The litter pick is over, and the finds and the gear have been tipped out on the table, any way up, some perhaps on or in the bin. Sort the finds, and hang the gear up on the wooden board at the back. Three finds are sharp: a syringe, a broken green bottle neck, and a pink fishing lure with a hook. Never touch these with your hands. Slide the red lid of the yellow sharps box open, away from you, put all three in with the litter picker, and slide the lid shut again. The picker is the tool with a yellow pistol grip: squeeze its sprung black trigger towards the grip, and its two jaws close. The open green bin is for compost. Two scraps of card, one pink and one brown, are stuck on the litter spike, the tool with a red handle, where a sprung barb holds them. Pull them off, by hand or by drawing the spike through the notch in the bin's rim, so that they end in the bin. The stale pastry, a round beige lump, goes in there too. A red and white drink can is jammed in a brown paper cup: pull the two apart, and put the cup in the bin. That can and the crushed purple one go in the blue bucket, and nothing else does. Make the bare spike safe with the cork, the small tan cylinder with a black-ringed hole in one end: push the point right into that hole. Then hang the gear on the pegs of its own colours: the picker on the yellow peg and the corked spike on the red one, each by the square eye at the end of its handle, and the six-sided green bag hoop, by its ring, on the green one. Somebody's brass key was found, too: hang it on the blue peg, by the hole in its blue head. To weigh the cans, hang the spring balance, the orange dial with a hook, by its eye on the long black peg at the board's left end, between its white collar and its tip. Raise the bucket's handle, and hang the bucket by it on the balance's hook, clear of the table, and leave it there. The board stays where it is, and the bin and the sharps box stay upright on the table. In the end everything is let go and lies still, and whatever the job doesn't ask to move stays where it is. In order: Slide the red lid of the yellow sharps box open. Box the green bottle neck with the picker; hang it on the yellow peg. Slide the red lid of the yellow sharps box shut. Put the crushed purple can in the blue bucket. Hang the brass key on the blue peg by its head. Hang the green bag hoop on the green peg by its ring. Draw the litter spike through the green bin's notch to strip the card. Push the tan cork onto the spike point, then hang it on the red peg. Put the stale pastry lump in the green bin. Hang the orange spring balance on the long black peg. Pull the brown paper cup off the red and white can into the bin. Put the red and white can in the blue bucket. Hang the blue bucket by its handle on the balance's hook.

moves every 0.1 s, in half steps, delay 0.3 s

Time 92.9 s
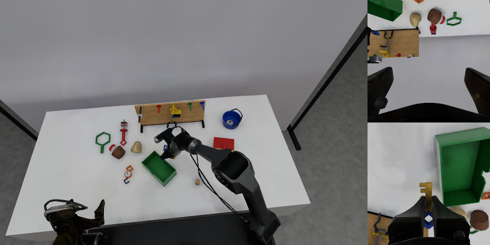C556 R484731368468590530419491442009 L415686297502551586400499503099

R612450613573554531492
R619458614579556518492
R624466611580556508492
R609486595568550499492
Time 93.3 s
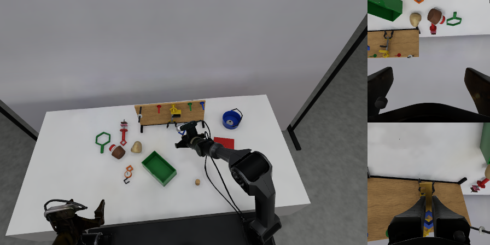C556 R500723385464563569408489462009 L415686297502551586400499503099

R595498582557542495492
R562504562537528496492
R535504550522516496492
R517504532510508499492
